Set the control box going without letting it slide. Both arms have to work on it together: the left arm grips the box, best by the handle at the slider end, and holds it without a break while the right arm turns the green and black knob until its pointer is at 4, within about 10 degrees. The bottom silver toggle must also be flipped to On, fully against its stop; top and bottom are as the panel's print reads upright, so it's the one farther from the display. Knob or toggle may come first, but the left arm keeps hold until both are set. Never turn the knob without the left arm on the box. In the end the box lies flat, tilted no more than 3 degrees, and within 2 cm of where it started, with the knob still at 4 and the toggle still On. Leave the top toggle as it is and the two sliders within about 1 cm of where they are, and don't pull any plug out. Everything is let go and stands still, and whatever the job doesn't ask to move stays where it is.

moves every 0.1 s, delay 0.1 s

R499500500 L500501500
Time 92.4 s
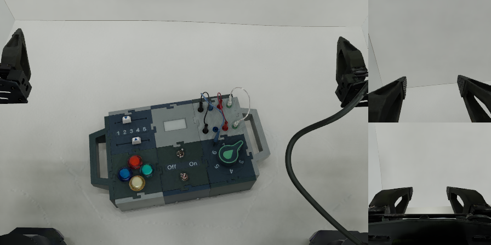C563 R569593335492518598400503491067 L433590332507507600599508493068

R498501499499499499500 L501502499
R492504497497496496500 L502507498496501499500
R487506495496493493500 L504511496494501498500
R475510492493487486500 L508520494490502497494
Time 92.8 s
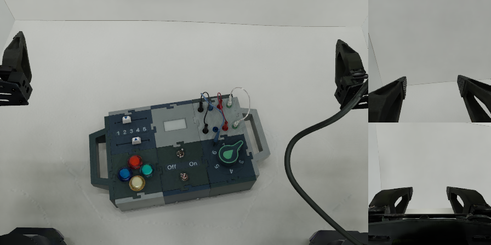C563 R568594335491520597401506489067 L433592331507510599599507493068

R467512489492482482500 L511527491486503497494
R457515485490475475500 L513537488481504497491
R451517483489470471500 L515544486477504497493
R445524481488463465500 L516550485472504496489
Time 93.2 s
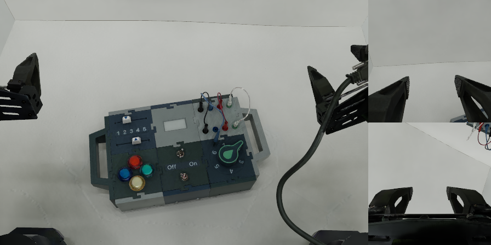C563 R556601330476536590412530464067 L436601328511528595599500488059

R443528481488459461500 L517555484468504497491
R445531481489455458500 L516556484465502497487
R447534480490452457500 L516553484464500498491
R454535482490450458500 L515547486464499500486
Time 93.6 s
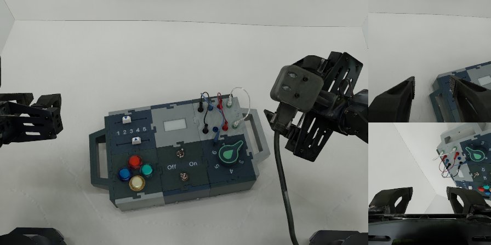C563 R535614323461565565467555424067 L442621322516563576599490487044

R459535484490450460500 L513544488465498502490
R467534488489453464500 L509539491466496504494
R473532489489455468500 L508534493468495504500
R480528492489460474500 L506527495472495505500
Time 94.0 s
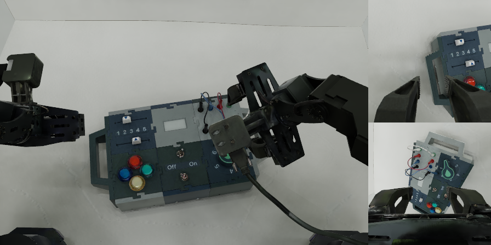C563 R522630316471590531545542421067 L446638318512590541599489497032

R485525494488464478500 L505522497475494505500
R490519496489471483500 L504516499479495505500
R492515497490476487500 L502511500483495504500
R494509498493483491500 L502506501489496503500
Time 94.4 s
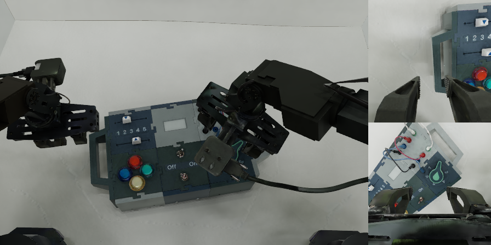C563 R519642313490599509583513445067 L447647316504599511600496507032

R495505498495488494500 L502503501492497502500
R496500499497493497500 L502500503496499501500
R496497499499495499500 L502498503
R496495499 L501497503
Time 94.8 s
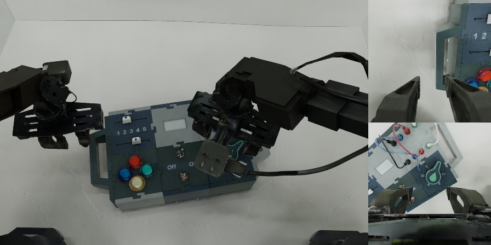C563 R519645312497600501590503456067 L447649316501600501599499510032

R496494500 L501496503
R496494499 L501495503
R496493500 L501495504
R496493500 L501495504
R496493499 L501496503
R496493499 L501496503
R496493500 L501496503
R496493500 L501496503
R496493500 L501496503
R496493500 L501496502
R496494499 L501496502
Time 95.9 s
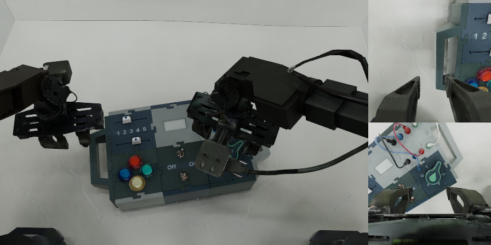C563 R519645312498600500591502458067 L447650316501600500599499510032

R497495499 L501496503
R497495499 L501496503
R498495500 L501496503
R498496500 L501496503
R498495500 L501496503
R498496500 L501496502
R498496500 L501496503
R498496500 L501496503
R498496500 L501496503
R498496500 L501496503
R498496500 L501496503
R499496500 L502496502
R499496500 L503496502
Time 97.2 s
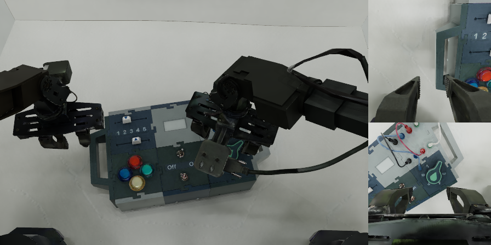C563 R519645312498600501591503458067 L447650316501600500599499510032

R502498499 L507497500501499500500
R504498500 L510499498
R507500499 L512508496
R510502499499500500500 L511517495501499500500
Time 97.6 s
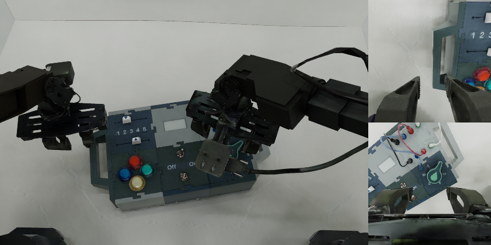C563 R519644312497600502591504459067 L449650315501600500599499512032

R511507498 L508528496
R512510499499500500500 L505533497
R510516499 L502535498
R508520499 L501534498
